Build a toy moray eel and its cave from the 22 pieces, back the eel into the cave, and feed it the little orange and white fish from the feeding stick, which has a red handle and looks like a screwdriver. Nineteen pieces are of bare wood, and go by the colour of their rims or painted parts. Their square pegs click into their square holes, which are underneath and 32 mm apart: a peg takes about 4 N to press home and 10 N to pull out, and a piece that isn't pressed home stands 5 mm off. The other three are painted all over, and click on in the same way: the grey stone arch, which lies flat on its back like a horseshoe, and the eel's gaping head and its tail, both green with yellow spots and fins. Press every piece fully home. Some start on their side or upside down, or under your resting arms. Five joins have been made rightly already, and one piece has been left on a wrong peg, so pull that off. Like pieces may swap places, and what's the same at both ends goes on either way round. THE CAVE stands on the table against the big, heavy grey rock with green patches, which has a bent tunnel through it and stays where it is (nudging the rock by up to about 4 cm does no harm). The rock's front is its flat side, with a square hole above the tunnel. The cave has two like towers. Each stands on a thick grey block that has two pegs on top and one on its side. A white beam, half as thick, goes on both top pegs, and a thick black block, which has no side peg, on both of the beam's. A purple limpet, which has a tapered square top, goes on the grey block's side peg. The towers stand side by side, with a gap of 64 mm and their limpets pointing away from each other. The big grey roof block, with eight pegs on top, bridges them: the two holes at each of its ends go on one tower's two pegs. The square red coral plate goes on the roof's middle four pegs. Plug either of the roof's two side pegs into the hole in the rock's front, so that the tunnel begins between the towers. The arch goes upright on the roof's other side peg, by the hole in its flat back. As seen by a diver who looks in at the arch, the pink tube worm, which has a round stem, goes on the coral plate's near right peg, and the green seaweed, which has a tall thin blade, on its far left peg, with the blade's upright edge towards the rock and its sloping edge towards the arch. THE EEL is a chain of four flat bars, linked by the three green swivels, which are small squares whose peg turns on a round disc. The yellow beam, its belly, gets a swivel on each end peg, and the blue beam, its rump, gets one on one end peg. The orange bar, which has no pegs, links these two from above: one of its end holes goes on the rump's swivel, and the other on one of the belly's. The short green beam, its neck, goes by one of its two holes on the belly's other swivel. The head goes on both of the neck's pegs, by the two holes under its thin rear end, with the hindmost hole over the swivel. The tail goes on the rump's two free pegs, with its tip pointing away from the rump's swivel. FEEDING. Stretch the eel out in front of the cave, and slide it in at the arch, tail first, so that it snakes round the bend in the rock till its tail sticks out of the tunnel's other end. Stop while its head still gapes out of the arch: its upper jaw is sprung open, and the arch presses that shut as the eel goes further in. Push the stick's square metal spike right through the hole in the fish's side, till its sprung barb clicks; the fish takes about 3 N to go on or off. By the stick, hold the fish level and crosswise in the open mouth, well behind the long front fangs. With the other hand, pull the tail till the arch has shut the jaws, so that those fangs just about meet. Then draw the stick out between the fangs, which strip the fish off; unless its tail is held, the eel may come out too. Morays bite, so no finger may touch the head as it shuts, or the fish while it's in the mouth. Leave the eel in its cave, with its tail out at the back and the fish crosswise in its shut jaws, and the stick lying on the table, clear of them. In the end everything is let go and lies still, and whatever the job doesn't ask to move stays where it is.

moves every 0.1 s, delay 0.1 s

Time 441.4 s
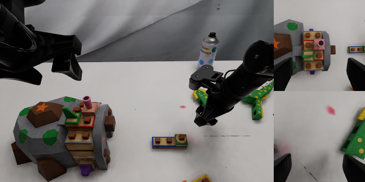C543 R548600334477594524573500569071 L467546315514589543599487494075

R522499519504525503500
R521498519504525503500
R520498517504523504500
R516499512503516503500
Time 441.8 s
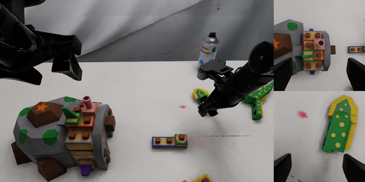C543 R555599341483592535590500543071 L467546315514589543599487494075

R513501511503514502500
R512503511503512502500
R511504511503512502500
R510503509502510502500
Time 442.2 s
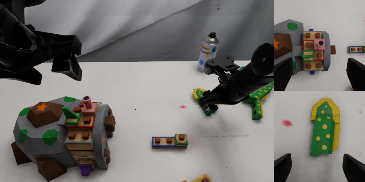C543 R558600344486591540595501531071 L467546315514589543599487494075

R507505508502507502500
R504506507501504501500
R503508507
R502507506
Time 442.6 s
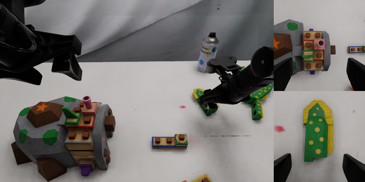C543 R559602346487591541597502526071 L467546315514589543599487494075

R502503505
R502500505
R501498505
R502498504
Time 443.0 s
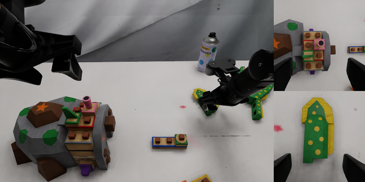C543 R559603346488591540597502526071 L467546315514589543599487494075

R502498504
R501498504
R501499503
R501499503
R500499502
